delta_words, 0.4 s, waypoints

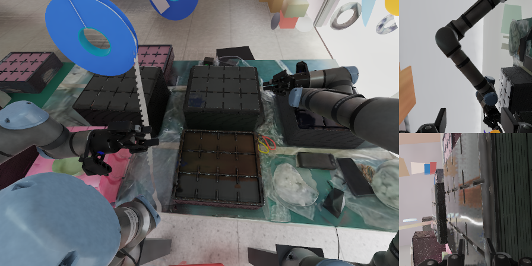R 285 556 605, -93 31 20, 30 95 -8, 26. L -155 403 250, 100 -6 6, 6 100 0, 65. Camera 764, -4 84 54, 100 5 0

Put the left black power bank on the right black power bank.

R right 35 up 86 near 49 tipnear 9 cw 11 tipright 7 open 44 L right 0 open 1
